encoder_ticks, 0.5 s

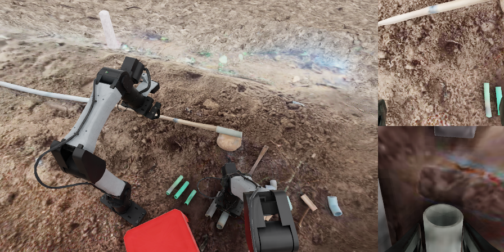R joints 36 101 51 -41 -1 36, 217 -102 360, -2 0 -100, 0 -100 0, 38. L joints 13 77 96 -82 5 11, 278 313 670, 45 1 -89, 2 -100 -1, 98. Camera -143 -142 1254, 56 35 -75, 53 -85 0
2462,3198,2633,1580,2041,2463,38,2193,2929,3143,1110,2104,2169,98

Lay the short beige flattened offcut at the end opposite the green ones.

2410,3129,2779,1374,2028,2348,38,2193,2929,3143,1110,2104,2169,98
